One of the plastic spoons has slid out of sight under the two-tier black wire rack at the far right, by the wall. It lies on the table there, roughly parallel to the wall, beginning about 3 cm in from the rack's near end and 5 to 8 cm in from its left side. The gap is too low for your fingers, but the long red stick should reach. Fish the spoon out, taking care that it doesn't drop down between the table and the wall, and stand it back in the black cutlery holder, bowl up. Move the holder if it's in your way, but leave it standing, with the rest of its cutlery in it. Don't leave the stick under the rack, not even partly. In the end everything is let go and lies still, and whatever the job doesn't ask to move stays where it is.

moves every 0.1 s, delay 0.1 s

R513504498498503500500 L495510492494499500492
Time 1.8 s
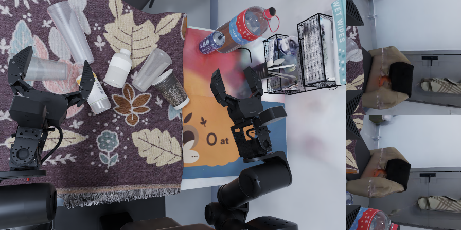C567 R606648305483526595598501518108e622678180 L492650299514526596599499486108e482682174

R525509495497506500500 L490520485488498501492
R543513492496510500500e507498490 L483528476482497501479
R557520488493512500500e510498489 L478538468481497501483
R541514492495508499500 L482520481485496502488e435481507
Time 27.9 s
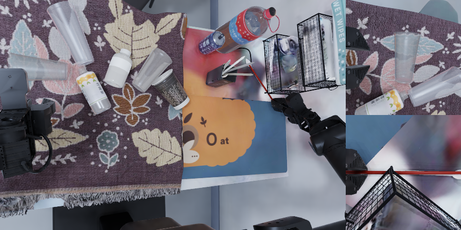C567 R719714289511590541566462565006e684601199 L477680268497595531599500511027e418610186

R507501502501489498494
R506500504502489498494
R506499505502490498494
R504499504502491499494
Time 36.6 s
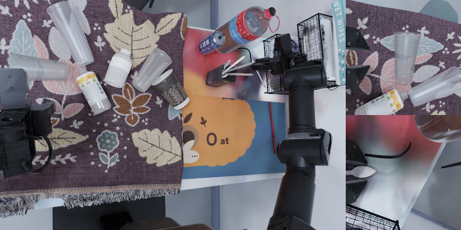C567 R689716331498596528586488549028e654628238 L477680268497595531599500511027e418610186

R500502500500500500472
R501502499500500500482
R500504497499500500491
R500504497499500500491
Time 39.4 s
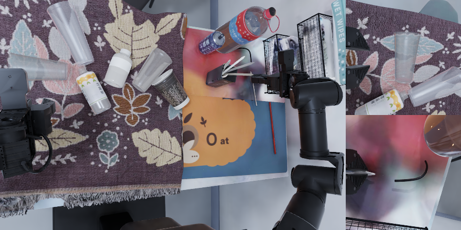C567 R682710312499596529595492531005e673630215 L477680268497595531599500511027e418610186

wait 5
R498488495506498503495
R495476490512497506495
R504475481514499506495
R498476482513498505495
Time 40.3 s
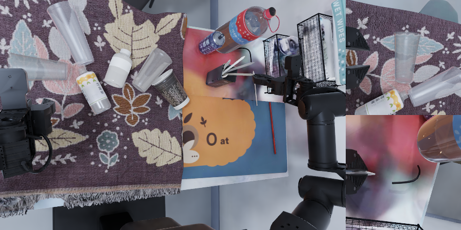C567 R679702311490589544595495532005e678627204 L477680268497595531599500511027e418610186

R492479483512496505495
R496477482512496505495e504514452
R492464474519497510495e491545431
R486448471527498514495
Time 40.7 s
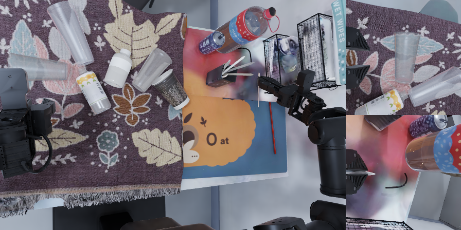C567 R676691306481579558593495537005e681626186 L477680268497595531599500511027e418610186

R480443472529499514495
R473444476528499514495
R466445480528500514495
R463447483527501514495
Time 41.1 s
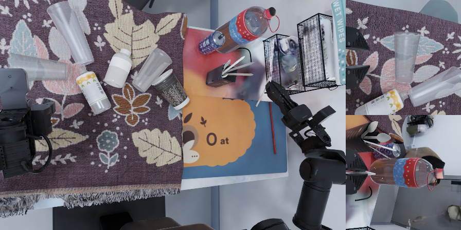C567 R665667297467544584592497538005e668645159 L477680268497595531599500511027e418610186

R460456491526501513495
R459466499525501511495e448540491
R458481511523503509495e450539505
R458489521522504508495
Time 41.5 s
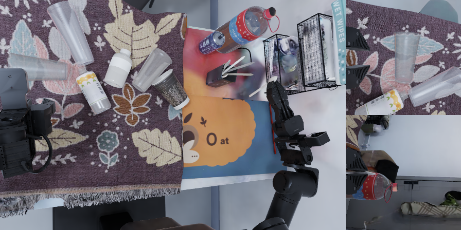C567 R649650295465504594594496535005e649660150 L477680268497595531599500511027e418610186

R465497520516503506495
R473500516511503505495
R486500509506502503495e496505508
R495502504e507498502
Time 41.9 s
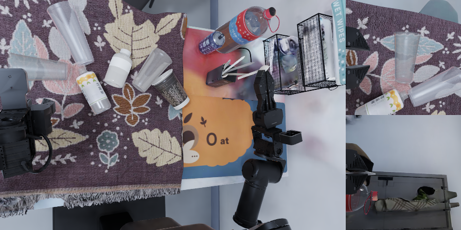C567 R637647302471480594596496528005e637670156 L477680268497595531599500511027e418610186

R498503501
R499503500
hold
hold
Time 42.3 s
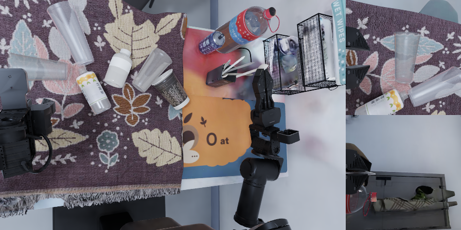C567 R637648302471481594596496529005e638669156 L477680268497595531599500511027e418610186

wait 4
R500511500
R500522500499500499495
R500531501e505498501
R499532501e508498503
R498538501497499500495
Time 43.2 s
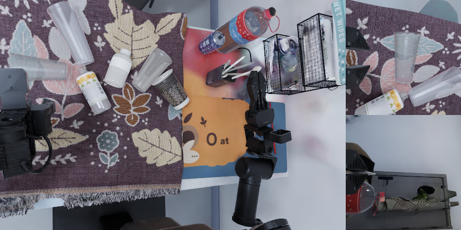C567 R637658302471481594596495529005e638669157 L477680268497595531599500511027e418610186

R499538501497499499495
R500530502
R500527502
R500520501e507499505
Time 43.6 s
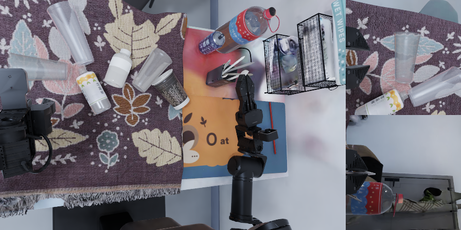C567 R637671302470484594595495530005e638670159 L477680268497595531599500511027e418610186

R500514501e511497504
R498512501
R499512501
R499510501
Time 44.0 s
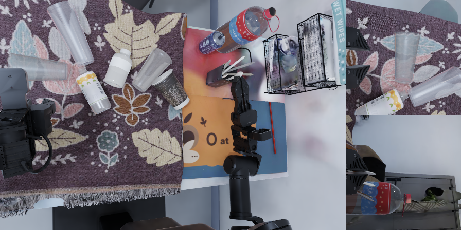C567 R637677303470484594595495530005e640670161 L477680268497595531599500511027e418610186

R499510501e504499504
R499506501e505498502
hold
hold
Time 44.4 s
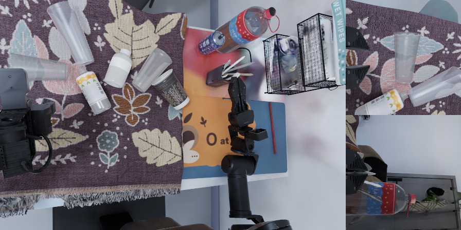C567 R636680303470484594595495530005e640670162 L477680268497595531599500511027e418610186

R500498501
R500498501
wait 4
R500499500499500500514
R500498500
R501499499500500500507
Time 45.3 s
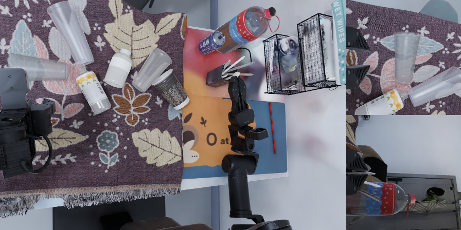C567 R636679303470484594595495530013e640670162 L477680268497595531599500511027e418610186

R501500500
R501500500500501500504
R501499499500500500505e507496499
R502496492500500500505e510493492
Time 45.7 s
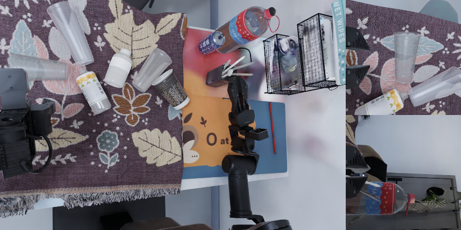C567 R637679303470484594595495529016e641670161 L477680268497595531599500511027e418610186

R503495486
R505491479497500500500
R508487476496500500500
R509482472493499499500
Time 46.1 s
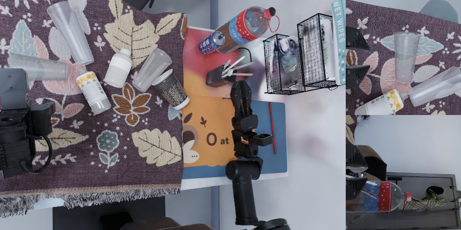C567 R638676297470485594596496529020e645665155 L477680268497595531599500511027e418610186

R509479470489500499500
R506480475490500498500
R502486480492499499500
R501493489496499499500
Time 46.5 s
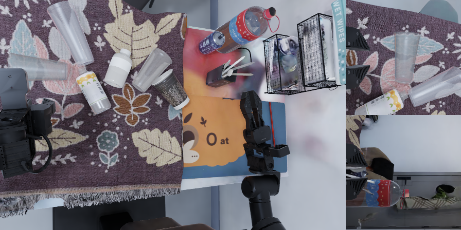C567 R642669287471497596596500529020e651653142 L477680268497595531599500511027e418610186

R499498496
hold
hold
hold
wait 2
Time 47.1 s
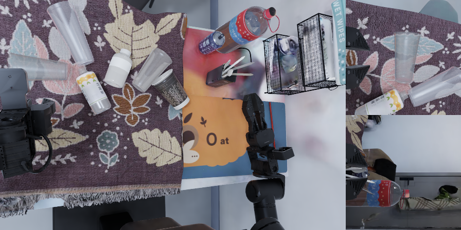C567 R642667285470499595595500530020e653649139 L477680268497595531599500511027e418610186

hold
hold
hold
hold
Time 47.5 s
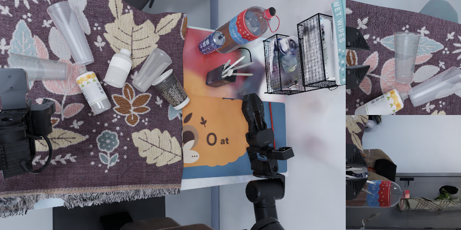C567 R642667285470500595595500530020e653649139 L477680268497595531599500511027e418610186

hold
hold
hold
hold
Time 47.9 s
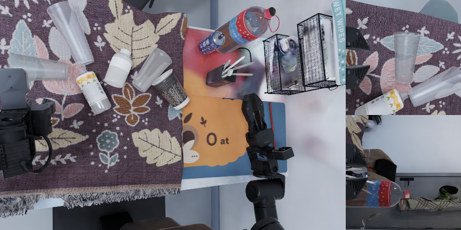C567 R642667285470500595595500530020e653649139 L477680268497595531599500511027e418610186

hold
hold
hold
hold
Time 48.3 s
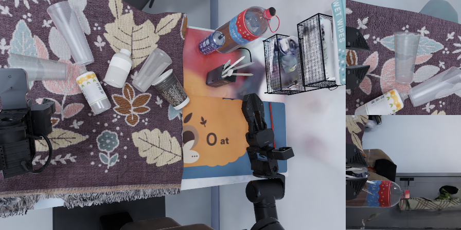C567 R642667285470500595595500530020e653649139 L477680268497595531599500511027e418610186

done
